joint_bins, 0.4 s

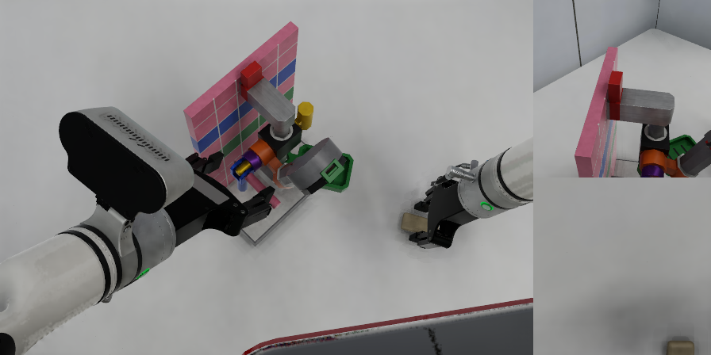R joints 39 86 -156 -69 76 38 150, 311 -188 20, 10 23 -97, -92 38 0, 37. L joints -6 -107 112 122 -39 -63 10, 326 49 233, 48 -57 -67, -72 -69 7, 58. Camera 100 55 831, 35 -6 -93, -16 -99 0

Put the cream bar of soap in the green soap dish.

128 130 128 131 129 127 126 155 128 128 128 128 128 128 128 243
